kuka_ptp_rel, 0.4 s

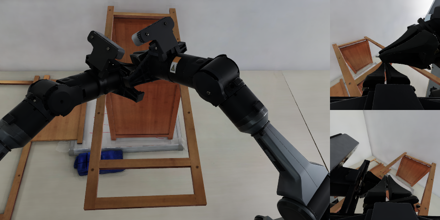R joints 42 86 -101 1 45 -2, 328 4 451, 68 59 -44, 67 -74 2, 3. L joints -38 81 -82 -21 27 18, 326 8 416, 66 -66 -35, -71 -71 -1, 3. Camera -122 1 860, 59 -10 -80, -6 -99 8

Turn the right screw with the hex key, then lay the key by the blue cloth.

R: PTP_REL {A1 -0.01, A2 -0.01, A3 0.44, A4 0.00, A5 -0.01, A6 0.00}
R: GRIP(0.0)
L: GRIP(41.7)
